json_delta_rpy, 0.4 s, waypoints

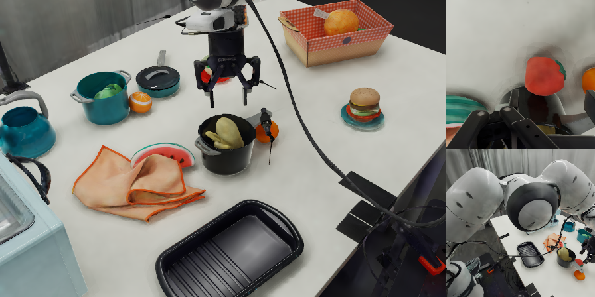R 631 -236 84, -19 22 -96, -77 -64 1, 69. Camera 200 434 680, 41 -61 -68, -83 -55 0

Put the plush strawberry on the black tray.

{"arm": {"position": {"x": -9.6, "y": 8.4, "z": -59.0}, "rotation": {"roll": -0.8, "pitch": -1.1, "yaw": -0.5}, "grip": 0.79}}
